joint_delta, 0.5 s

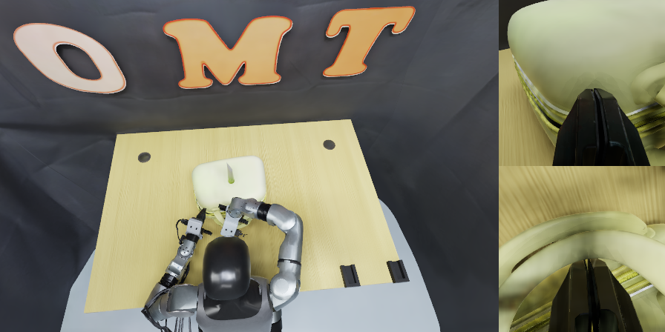R joints -108 -34 96 14 6 -11 57, 298 18 92, 7 21 -98, 33 92 22, 0. L joints -9 42 -19 -20 -29 2 8, 329 117 118, 93 -35 -6, -36 -93 -13, 0. Camera -84 -29 1156, 50 -3 -86, -5 -100 1

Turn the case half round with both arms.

R520437510404496540474500 L414490474546476534443500
